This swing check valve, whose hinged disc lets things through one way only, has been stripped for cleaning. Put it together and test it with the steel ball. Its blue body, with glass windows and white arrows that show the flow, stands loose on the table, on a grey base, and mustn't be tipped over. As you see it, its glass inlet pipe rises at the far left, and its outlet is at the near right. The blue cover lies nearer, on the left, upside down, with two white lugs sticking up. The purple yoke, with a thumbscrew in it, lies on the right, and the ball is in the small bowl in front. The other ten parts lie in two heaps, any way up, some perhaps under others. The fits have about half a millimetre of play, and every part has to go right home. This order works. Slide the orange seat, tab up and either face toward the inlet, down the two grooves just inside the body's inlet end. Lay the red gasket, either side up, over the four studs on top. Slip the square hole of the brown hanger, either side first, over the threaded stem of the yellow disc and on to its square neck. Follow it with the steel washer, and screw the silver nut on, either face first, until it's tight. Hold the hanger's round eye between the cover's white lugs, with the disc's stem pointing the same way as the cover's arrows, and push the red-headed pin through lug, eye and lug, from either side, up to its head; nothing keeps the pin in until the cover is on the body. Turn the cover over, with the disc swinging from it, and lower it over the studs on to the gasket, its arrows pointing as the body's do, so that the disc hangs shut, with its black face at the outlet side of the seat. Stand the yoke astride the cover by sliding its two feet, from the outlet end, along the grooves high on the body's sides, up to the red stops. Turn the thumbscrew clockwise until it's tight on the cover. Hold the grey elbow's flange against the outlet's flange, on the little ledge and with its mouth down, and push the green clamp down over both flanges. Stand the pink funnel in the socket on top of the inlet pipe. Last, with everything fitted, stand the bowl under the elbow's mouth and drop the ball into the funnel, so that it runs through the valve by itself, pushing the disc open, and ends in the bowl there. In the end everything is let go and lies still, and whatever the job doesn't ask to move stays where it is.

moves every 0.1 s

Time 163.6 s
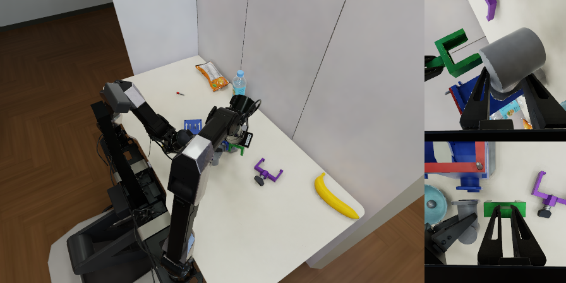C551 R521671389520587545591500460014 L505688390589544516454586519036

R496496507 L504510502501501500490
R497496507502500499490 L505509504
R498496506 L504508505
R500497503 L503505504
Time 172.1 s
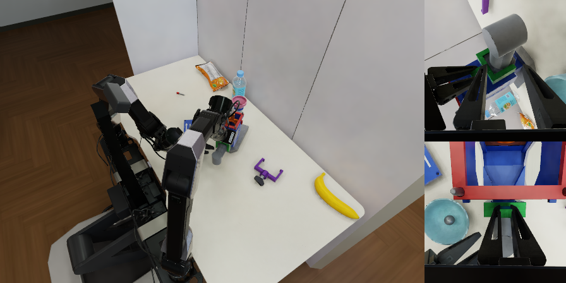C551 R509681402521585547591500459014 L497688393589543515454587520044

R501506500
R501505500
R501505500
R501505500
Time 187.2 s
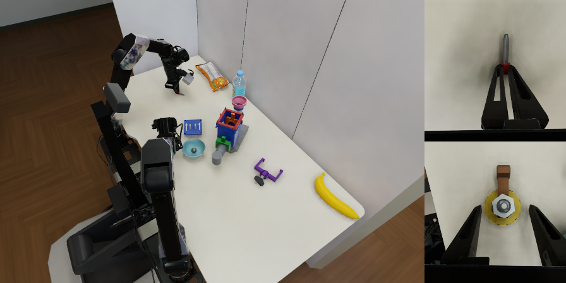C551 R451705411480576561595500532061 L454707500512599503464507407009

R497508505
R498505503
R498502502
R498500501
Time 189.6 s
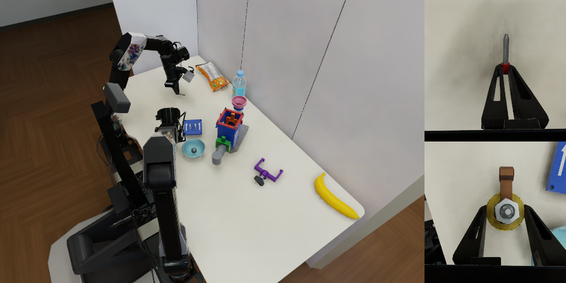C551 R456697417484578561597500526047 L456700490515599493471498404009

R527482516500508499490 L506486468493496496491
R530485515499509500490 L505489465491495496491
R531485516499509500490 L504490464491496497491
R530489514500508500490 L504492465491496498491
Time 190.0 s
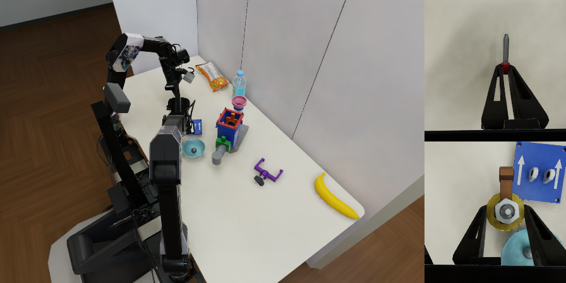C551 R467692422490579561599500516047 L458697476520596482478486403009

R530493512500508500490 L503494463490495498491
R529496509499507500490 L502496465491495498491
R521502507500505500490 L501497465490496499491
R514508505500504500490 L500498463489495500491
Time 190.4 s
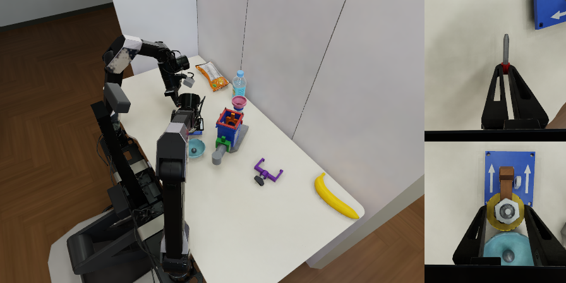C551 R476691426495579561600500508047 L459696464522593470485473405009

R509511503 L499499467491496500491
R506507501 L498500466490496501491
R504503500 L498501464489495501491
R502500500 L497501469490497501491
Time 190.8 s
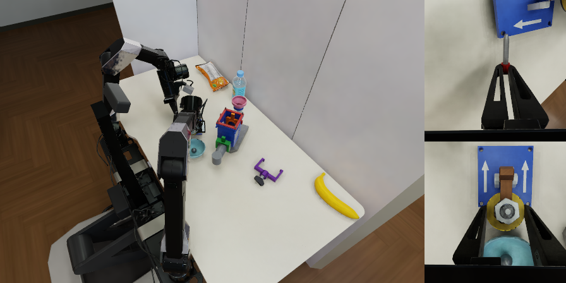C551 R477695426496580559600500506047 L459697450522588458494458410009

R502498500 L498501474492498502491
R502498500 L500502478493497502491
R502498500 L500502480494498502491
R501498500 L499501484495499501491
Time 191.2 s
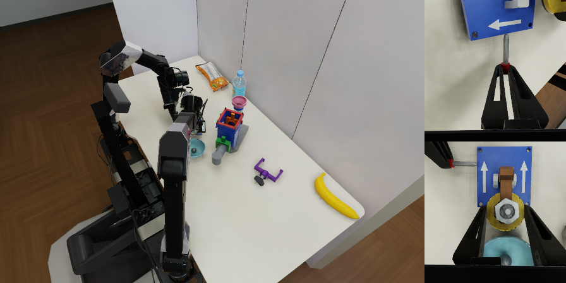C551 R478695426496580560600500506047 L458699439520583448500447415009

L500499490497499500491
L503499494498499500491
L506499495
L508499495498500500491
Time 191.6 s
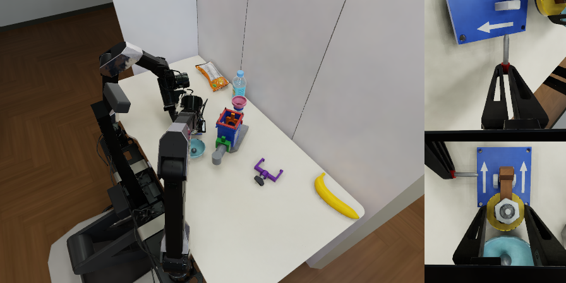C551 R478695426496580560600500506047 L459699436520582446501445417009

L508500495
L507501496498499501491
L507501496
L505500498
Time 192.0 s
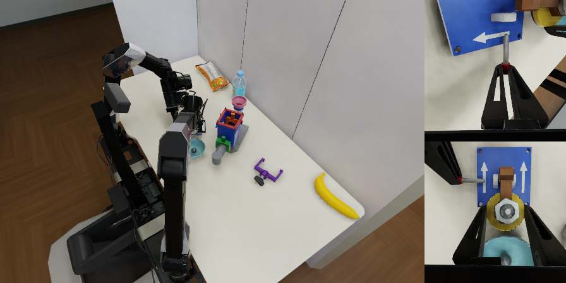C551 R478695426496580560600500506047 L461700435519581444502443418009

L503499499
L502498500
L502498500
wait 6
R499500499
R497500498
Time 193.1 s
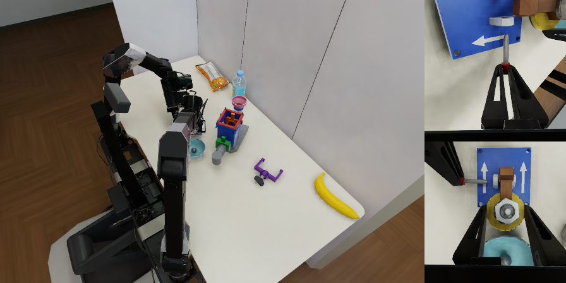C551 R478695426496580560600500506047 L462700435520581444502443418009

R497500499
R498501499
hold
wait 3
R499503500
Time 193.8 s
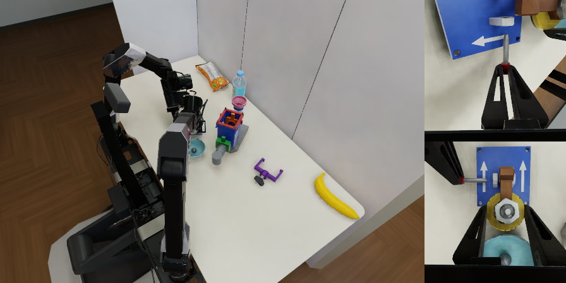C551 R478695426496580560600500506047 L462700435520581444502443418009

R499506500
R499508499
R499509499
R499509500
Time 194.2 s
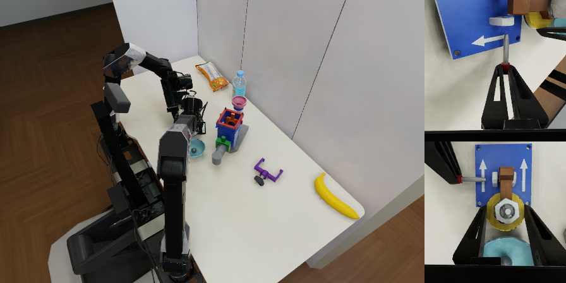C551 R478697426497579561600500505047 L462700435520581444502443418009

R499509499
R500508499
R500509498
R500509500
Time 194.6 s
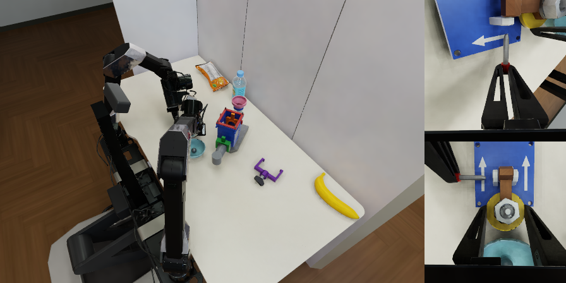C551 R478699426497579561600500505047 L462700435520581444502443418009

R499507499
R499505500
R500503500
R500503500
R500503500
R499503500
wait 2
R500501500500499499490
hold
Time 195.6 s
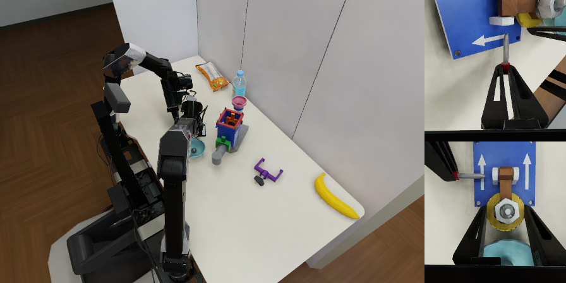C551 R478700426497579561600500505047 L462700435520581444502443418009

hold
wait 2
L504500500499499500491
L507500501499498500491
L506501501
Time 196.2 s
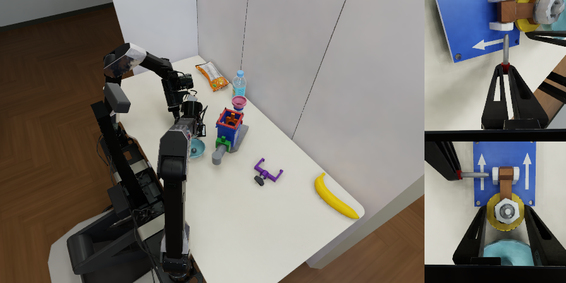C551 R478700426497580561600500506047 L463699435521580444503442419009

L506501500
L507501500
L505501500
L505502500
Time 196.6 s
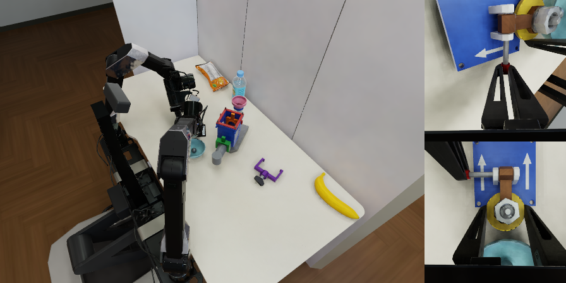C551 R478700426497580561600500506047 L465699435521580444503442418009

L506501501
L506501501
L503501500
hold
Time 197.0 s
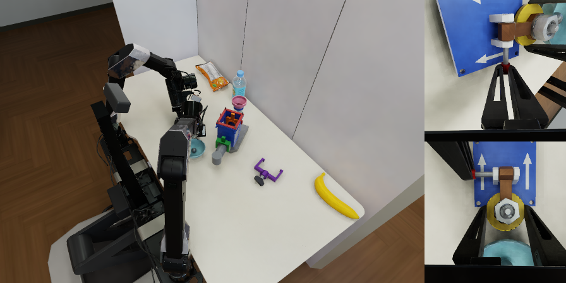C551 R478700426497580560600500506047 L467699435521580444503442419009

hold
hold
L504501500501500500507
L508501500
L510501500
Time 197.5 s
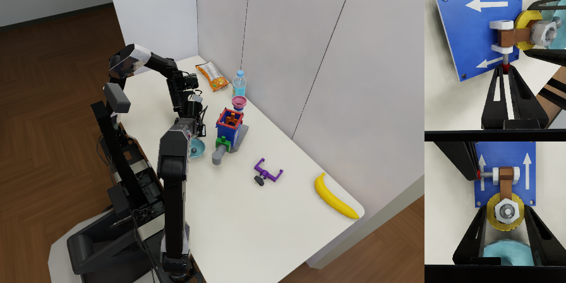C551 R478700426497580560600500506047 L469699435522580445503443418009

L509501501
L507501501
L506501500
L507501500
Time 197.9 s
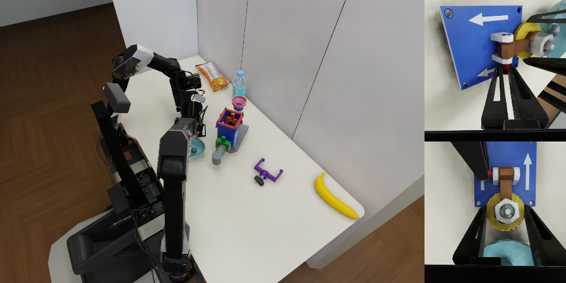C551 R478700426497580560600500506047 L472699435521580445503443418009

L507500500
L504500500
L503501501
L502501501
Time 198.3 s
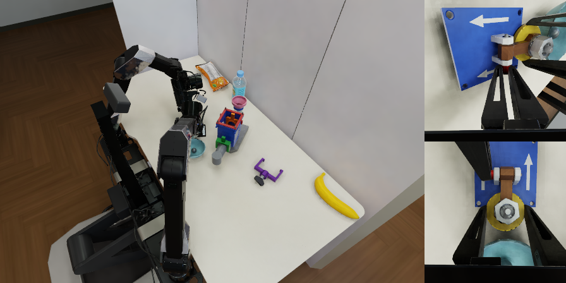C551 R478700426498580560600499505047 L473699435521581444504443418009

L502500501
L502500501
L502501501
L502500501
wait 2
L501500500500500500514
L501500500500500500511
L500500500500500500506
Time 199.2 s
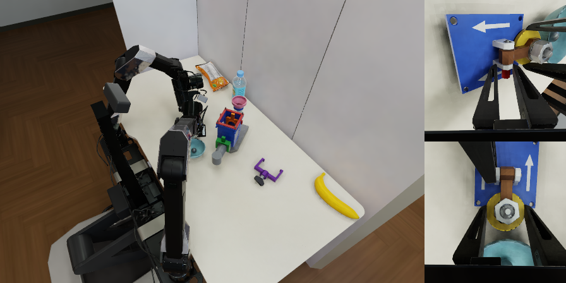C551 R478700426497580560600500506047 L474699436522581445503443418020

L498500499
L497500499
L498500499
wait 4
R500500500500500500514 L499495503
R500500500500500500510 L498492506
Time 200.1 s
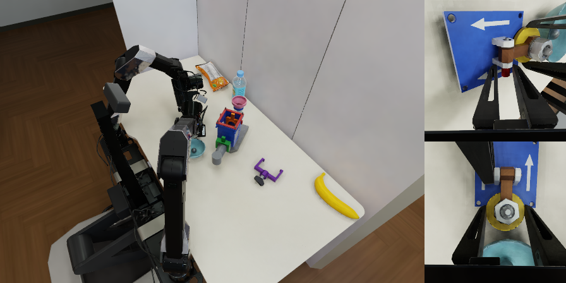C551 R478700426497580560600500506048 L473699435520581444504443418020

R500500500500500500508 L499491507
L500492507
L500492507
L499492506
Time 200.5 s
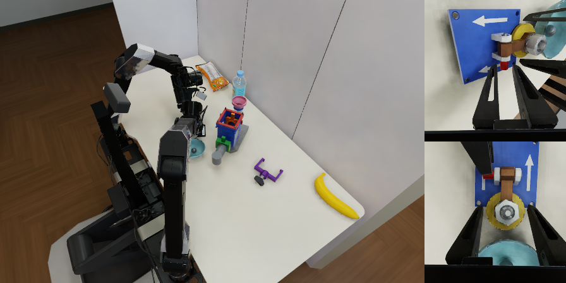C551 R478700426497580560600500506057 L472697437520581444503443418020

L499493506
L499493506
L500495504
L501497503
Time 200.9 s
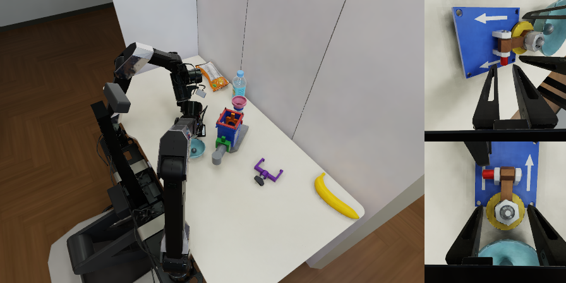C551 R478700426497580560600500506057 L472695439520581445503443418020

L501498502
hold
hold
hold
hold
